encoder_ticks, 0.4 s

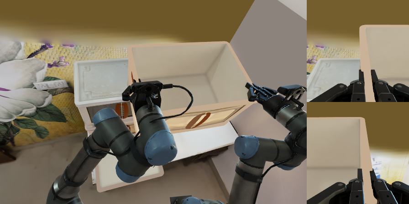R joints -100 -71 -65 -62 108 -7, 400 -511 868, 95 14 -30, 15 -99 1, 12. L joints -146 -111 -19 -86 150 -34, 396 -37 876, 95 14 -30, 15 -99 1, 12. Camera -12 3 1342, 56 -16 -81, -9 -99 13
906,1237,1311,1342,3277,1967,12,384,784,1831,1071,3753,1666,12

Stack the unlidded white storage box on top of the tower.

1138,1166,1387,1336,3069,2038,0,536,812,1813,1141,3632,1779,0
